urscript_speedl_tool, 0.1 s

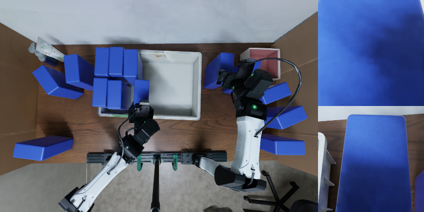R 341 602 194, 6 67 74, 100 1 -9, 92. L -89 632 44, -10 55 83, 98 21 -2, 67. Camera 867, 0 100 6, 100 0 0

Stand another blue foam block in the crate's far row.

speedl(in_tool([0.000, 0.000, 0.000, 0.00, 0.00, 0.00]), a=5) # right
rq_move(0) # right
speedl(in_tool([0.000, 0.000, 0.000, 0.00, 0.00, 0.00]), a=5) # left
rq_move(102) # left
